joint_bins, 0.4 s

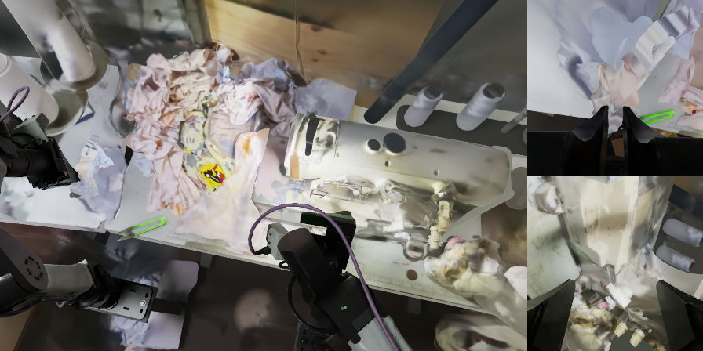R joints 49 47 37 -44 35 -53, 217 -210 162, 75 -1 -66, 66 2 75, 86. L joints 42 81 59 -51 20 8, 231 414 114, 44 -7 -90, 45 -85 28, 14. Camera 7 -95 867, 39 9 -91, 21 -98 0

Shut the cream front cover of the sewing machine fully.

128 128 128 128 128 128 255 128 131 119 139 127 127 0
